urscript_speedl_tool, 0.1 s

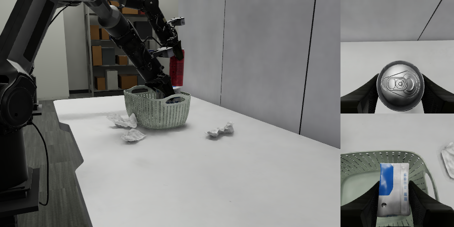R -8 159 919, 53 80 28, 49 -1 -87, 40. L 26 62 1208, 48 86 19, 37 0 -93, 56. Camera 255, 0 23 97, 100 0 0

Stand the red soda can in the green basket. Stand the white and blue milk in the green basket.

speedl(in_tool([-0.005, -0.001, 0.003, -0.04, 0.03, 0.03]), a=5) # right
rq_move(107) # right
speedl(in_tool([-0.015, 0.090, -0.116, -0.13, 0.01, 0.16]), a=5) # left
rq_move(215) # left
